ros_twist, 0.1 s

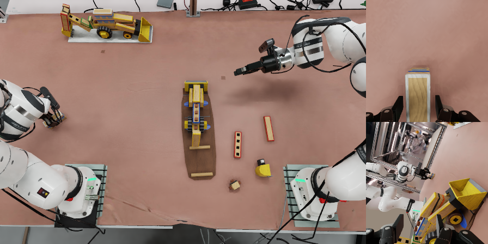R 475 -193 181, -22 97 -12, 35 -4 -94, 53. L 303 705 30, 0 0 -100, -75 -66 0, 53. Camera -49 27 1057, 31 3 -95, 0 -100 -3

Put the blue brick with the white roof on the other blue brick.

right_twist: {linear: {x: 0.000, y: 0.000, z: 0.000}, angular: {x: 0.00, y: 0.00, z: 0.00}}
right_gripper: {position: 0.053}
left_twist: {linear: {x: 0.000, y: 0.000, z: 0.000}, angular: {x: 0.02, y: 0.02, z: 0.00}}
left_gripper: {position: 0.013}
